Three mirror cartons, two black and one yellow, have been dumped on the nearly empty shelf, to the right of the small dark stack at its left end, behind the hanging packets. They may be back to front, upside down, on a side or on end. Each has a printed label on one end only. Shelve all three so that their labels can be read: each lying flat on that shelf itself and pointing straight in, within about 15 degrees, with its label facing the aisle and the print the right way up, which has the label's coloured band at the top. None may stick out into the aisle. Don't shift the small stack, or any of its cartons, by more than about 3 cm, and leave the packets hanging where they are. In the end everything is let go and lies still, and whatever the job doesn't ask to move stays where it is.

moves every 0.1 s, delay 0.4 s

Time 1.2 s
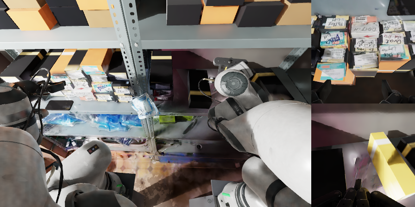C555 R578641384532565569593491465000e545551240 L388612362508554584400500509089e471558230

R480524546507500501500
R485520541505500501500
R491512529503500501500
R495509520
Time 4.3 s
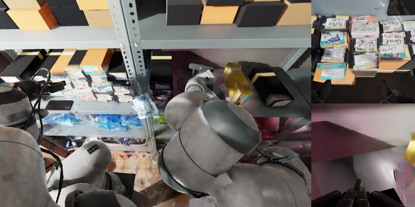C555 R562664410530554579593500464000e519576272 L388612362508554584400500509089e471558230

R500481498
R500490499
R500498500
hold
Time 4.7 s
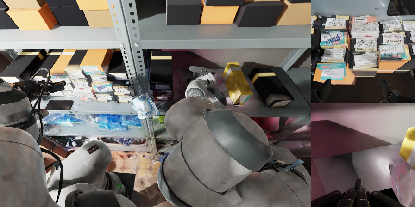C555 R561660407530554578593500464000e520573267 L388612362508554584400500509089e471558230

hold
hold
R500493495498500502540
R500485489495500503540
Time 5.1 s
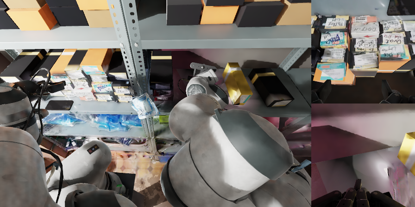C555 R561658406530555578593500463000e523569264 L388612362508554584400500509089e471558230

R499477476490499507540
R498476467486499510540
R499481465486498512540
R500485468487499511540
R500488473490499511540
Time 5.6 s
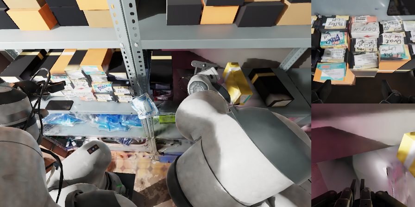C555 R561653403528560575593502463021e532561261 L388612362508554584400500509089e471558230

R499490475491499511540
R500493477493498513531
R502495478493498515522
R502498479494497517513
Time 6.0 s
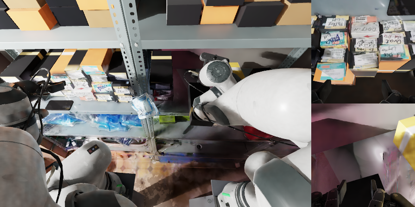C555 R561646391516576563592512463057e557543251 L388612362508554584400500509089e471558230

R502500480495497519500
R503503482498497520500
R504505482499497520500
R505507484500497519500
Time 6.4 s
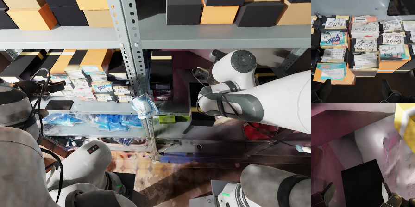C555 R562643382498583556589527463089e575539244 L388612362508554584400500509089e471558230

R506509484501497519500
R506510484503497520500
R507513483503496520500
R510516481504495521500
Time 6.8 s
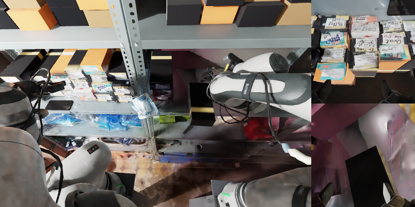C555 R563645375474580553579549464089e596539242 L388612362508554584400500509089e471558230

R512518479505495522500
R513522474507495524500e564545480
R515525471508495525500e545542475
R518526470509495524500
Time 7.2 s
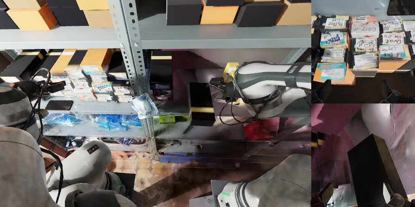C555 R567649369450568554564571469089e620547240 L388612362508554584400500509089e471558230

R518526470509494522500
R516527471508494520500
R516526473508495518500
R514525476507495515500
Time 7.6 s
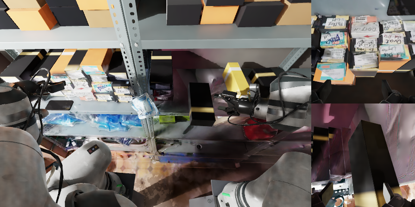C555 R572658357427540556536591481089e641562233 L388612362508554584400500509089e471558230

R511522478507496514500
R509516485506497510500
R507513488504498507500
R503506494502499503500
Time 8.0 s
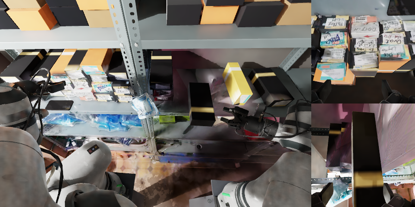C555 R579668346417513554511599493089e649572230 L388612362508554584400500509089e471558230

R501502497
hold
hold
hold
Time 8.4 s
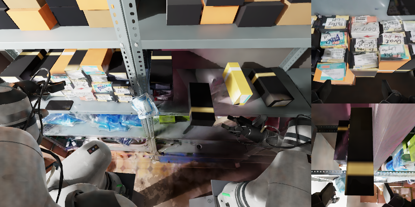C555 R581673341415500552500600500089e655581231 L388612362508554584400500509089e471558230

R491500504
R482500508500499500500
R472501513
R469502514499499499500
R471501514
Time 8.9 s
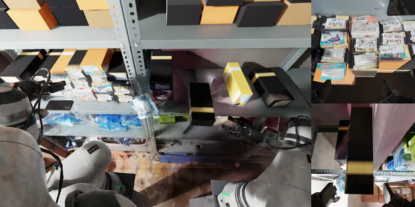C555 R581673341414500552499600500089e656583232 L388612362508554584400500509089e471558230

R472500513
R481500510
R486501507
R496500503
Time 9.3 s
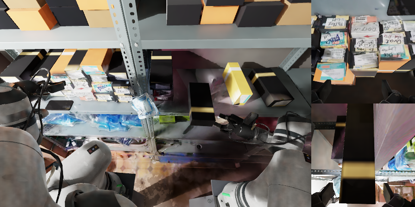C555 R569673346413500550500600499089e660588236 L388612362508554584400500509089e471558230

hold
hold
hold
R500500500500500500460
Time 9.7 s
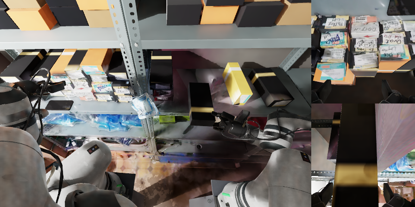C555 R563673349414500550500600499089e662593239 L388612362508554584400500509089e471558230

R500500500500500500460
R500500500500500500460
R500500500500500500460
R500501500500500500460
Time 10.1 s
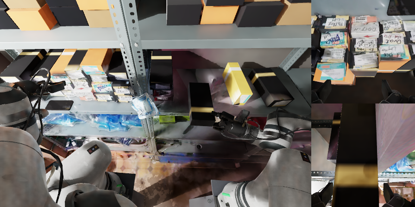C555 R563673349414500550500600499086e663593239 L388612362508554584400500509089e471558230

R500500500500500500460
R500491500504500498460
R500482500507500497490
R500476500515501493490
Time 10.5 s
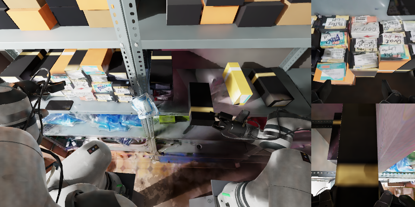C555 R563673349414500551500600499067e662593239 L388612362508554584400500509089e471558230

R501478500521502490490
R500481502526502488490
R499482506529501487490
R497481512530500488490
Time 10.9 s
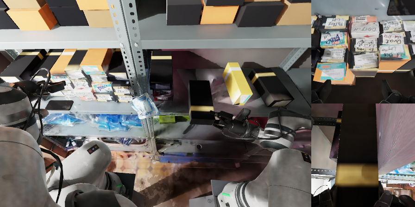C555 R563668349414500550506599511067e662593236 L388612362508554584400500509089e471558230

R495480517530499489490
R495483523530498488490
R495488526530497487490
R497492527529496486490
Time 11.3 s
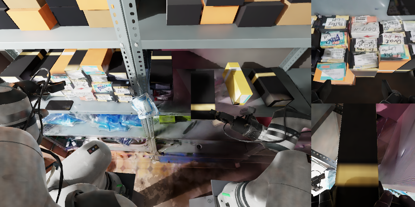C555 R562661351414496551525584549067e662598230 L388612362508554584400500509089e471558230

R498495527529496486490
R501500526528497486490
R500503525528497487490
R501511519522497491490
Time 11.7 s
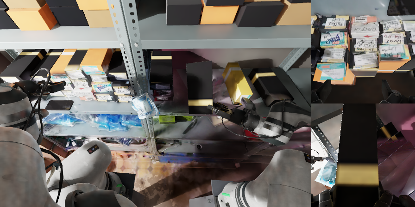C555 R560656360411492544535549580067e665609236 L388612362508554584400500509089e471558230

R500517513516497494490
R505520504506499493490
R509520500497500489490e499472508
R510521497493500483490e497450509
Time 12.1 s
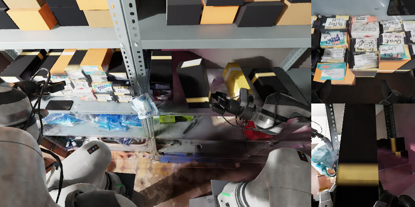C555 R560658370408494538537508592067e668615245 L388612362508554584400500509089e471558230

R508518496492499481490
R506515497493500484490
R506515497495500487490
R504510497496500491490
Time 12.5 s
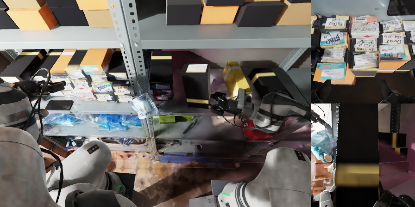C555 R563667371407507537537500593066e667611250 L388612362508554584400500509089e471558230

R503507498497500493490
R501503499499500497490
hold
hold
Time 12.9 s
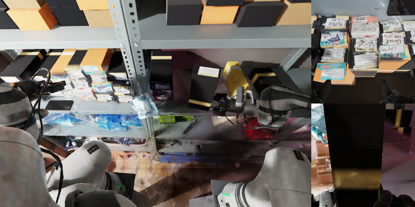C555 R565672370411528535536500593066e665595254 L388612362508554584400500509089e471558230

hold
hold
hold
hold
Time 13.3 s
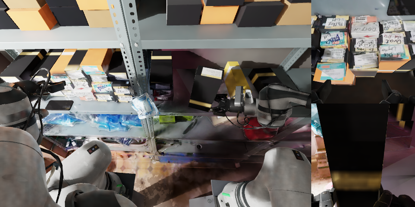C555 R565673369411531535537500593066e664592255 L388612362508554584400500509089e471558230

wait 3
R501499500500500500523
R500499500500500500523
R500500500500500500523
R500501500499500499516
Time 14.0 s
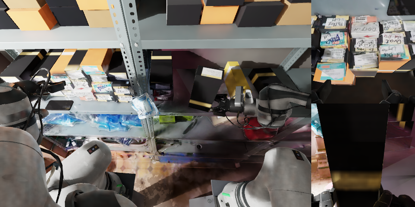C555 R565673369411530535536500593066e664592255 L388612362508554584400500509089e471558230

R500501500499500499507
hold
hold
hold
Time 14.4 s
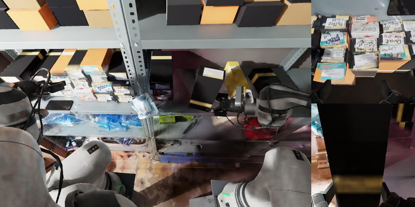C555 R565673369411530535536501593089e664592254 L388612362508554584400500509089e471558230

R500493500
R500486500
R501473499500500498500
R501466498
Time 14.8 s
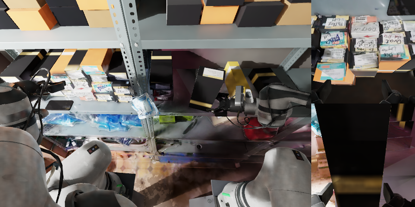C555 R565673370411531534536501593089e663591254 L388612362508554584400500509089e471558230

R501458498499500498500
R500455498498500498500
R499454499498500497500
R498454498499500497500
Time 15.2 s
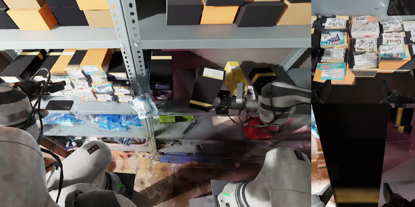C555 R566664370412533535536500593089e661586251 L388612362508554584400500509089e471558230

R498455500499500498500
R498455500499500498500
R498461500498500497500
R497466500
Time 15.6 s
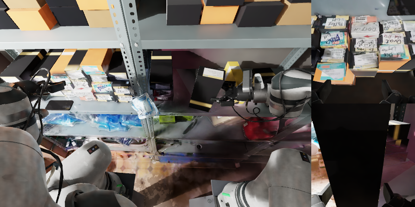C555 R565646370413537534537500593089e655576244 L388612362508554584400500509089e471558230

R498476500e495497492
R500482500500500500500e500501494
R500492499
R500497499
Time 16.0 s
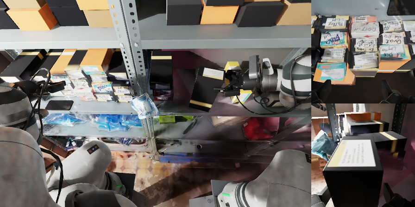C555 R564629370415540534537500593089e650570238 L388612362508554584400500509089e471558230

hold
hold
hold
R501500500500499500460
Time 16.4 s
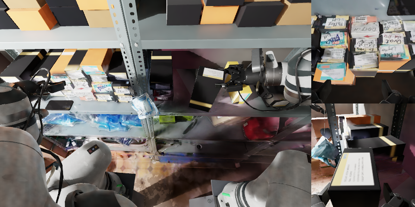C555 R564625370415540534537500593089e649569237 L388612362508554584400500509089e471558230

R501499500500499500460
R501499500500500500460
R500500500500500500460
R499501499500500500460
R498501499500500500460
